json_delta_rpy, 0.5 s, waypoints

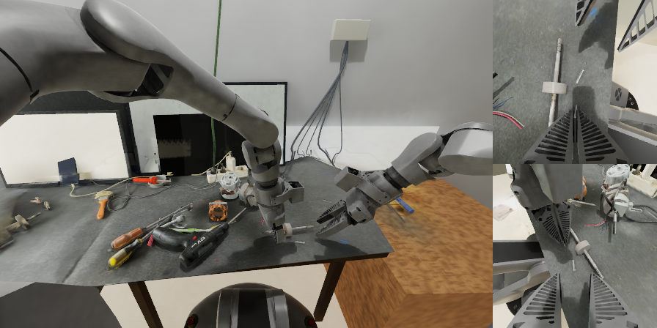R 207 -211 92, 17 51 -85, 95 -32 0, 53. L 211 -83 31, 5 -20 -98, -97 -26 1, 4. Base. Camera -242 22 563, 87 1 -48, 1 -100 1

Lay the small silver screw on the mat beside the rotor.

{"right": {"position": {"x": 0.0, "y": 0.0, "z": -0.1}, "rotation": {"roll": -0.1, "pitch": 0.0, "yaw": 0.1}, "grip": 0.45}, "left": {"position": {"x": -1.3, "y": -3.4, "z": -8.8}, "rotation": {"roll": 0.1, "pitch": 0.1, "yaw": 0.0}, "grip": 0.00}}
